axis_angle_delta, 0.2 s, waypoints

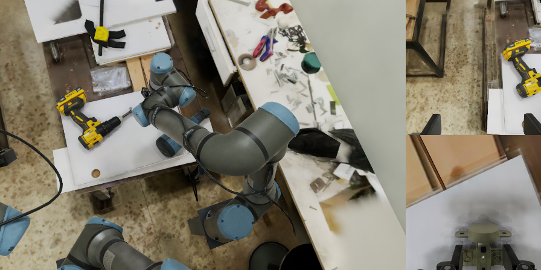R 577 -174 50, 0 0 -100, -41 -91 0, 46. L 372 336 439, 49 1 -87, 2 -100 -1, 88. Camera 79 9 1216, 24 -26 -94, -33 -93 18

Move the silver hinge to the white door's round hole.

right gripper: 4.2
